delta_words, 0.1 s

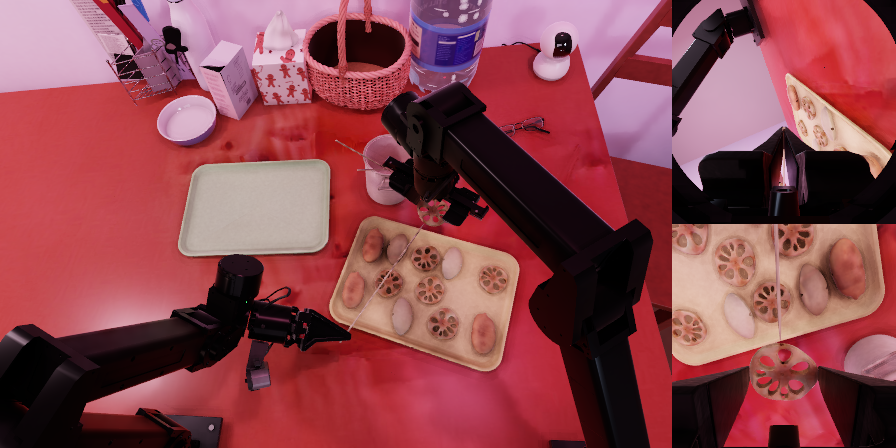R 101 647 382, 8 99 7, -77 2 63, 56. L -49 681 186, 94 31 -12, -26 91 33, 1. Camera 778, -8 87 49, 100 9 0

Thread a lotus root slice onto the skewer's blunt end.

R left 1 up 2 near 1 tipaway 1 close 4 L right 0 close 1
